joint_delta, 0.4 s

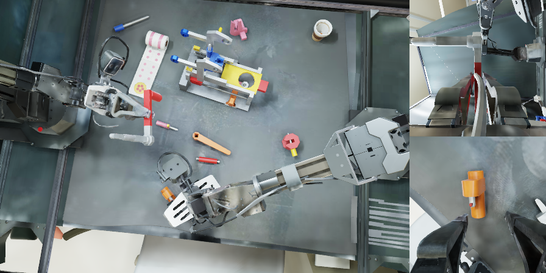R joints 23 37 -18 -10 51 77, -213 76 44, -1 36 -93, 67 -69 -27, 47. L joints 7 -17 79 16 -81 -86, -32 157 254, -18 -94 30, 14 -33 -93, 9. Camera -196 22 919, 19 1 -98, 9 -100 1

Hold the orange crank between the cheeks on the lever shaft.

R513518457492535493501 L497503508500503502491
